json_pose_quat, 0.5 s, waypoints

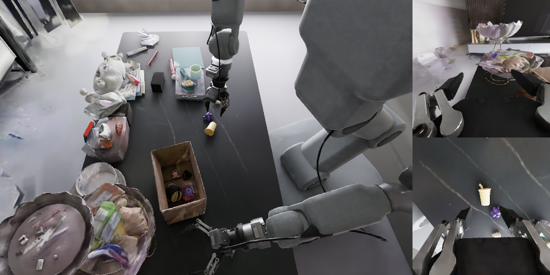R 235 -285 109, 14 12 -98, 68 -73 1, 64. L 535 208 180, 95 -15 -26, -14 -99 3, 100. Camera 502 323 894, -20 -52 -83, -94 35 0
{"right": {"position": [0.235, -0.285, 0.109], "rotation": [0.031, -0.927, -0.364, -0.086], "gripper": 0.064}, "left": {"position": [0.535, 0.208, 0.180], "rotation": [0.055, 0.792, -0.048, 0.606], "gripper": 0.100}}

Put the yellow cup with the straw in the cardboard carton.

{"right": {"position": [0.251, -0.273, 0.045], "rotation": [0.031, -0.912, -0.402, -0.082], "gripper": 0.063}}
